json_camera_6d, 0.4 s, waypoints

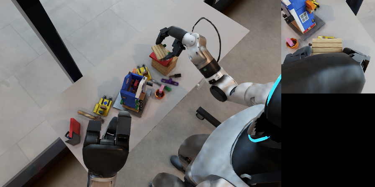R 85 -175 727, -66 54 51, -40 -84 38, 66, tips -23 46 131, -27 122 125, -51 43 53. L -49 54 420, 16 -73 67, 42 -56 -71, 29, tips 20 63 126, 16 93 124, 47 33 51. Camera 719, 0 -41 -91
{"right": {"position": [0.085, -0.175, 0.727], "rotation": [-0.635, -0.046, -0.771, -0.396, -0.838, 0.376], "gripper": 0.066, "thumb": [-0.023, 0.046, 0.131], "index": [-0.027, 0.122, 0.125], "middle": [-0.051, 0.043, 0.053]}, "left": {"position": [-0.049, 0.054, 0.420], "rotation": [-0.893, -0.392, -0.220, 0.422, -0.560, -0.713], "gripper": 0.029, "thumb": [0.020, 0.063, 0.126], "index": [0.016, 0.093, 0.124], "middle": [0.047, 0.033, 0.051]}}

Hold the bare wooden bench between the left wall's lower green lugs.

{"right": {"position": [0.056, -0.122, 0.619], "rotation": [-0.323, 0.088, -0.942, -0.706, -0.686, 0.178], "gripper": 0.041, "thumb": [-0.023, 0.046, 0.131], "index": [-0.027, 0.123, 0.125], "middle": [-0.051, 0.043, 0.053]}, "left": {"position": [0.000, -0.006, 0.450], "rotation": [-0.893, -0.398, -0.211, 0.420, -0.564, -0.711], "gripper": 0.026, "thumb": [0.020, 0.062, 0.127], "index": [0.016, 0.093, 0.124], "middle": [0.047, 0.033, 0.051]}}
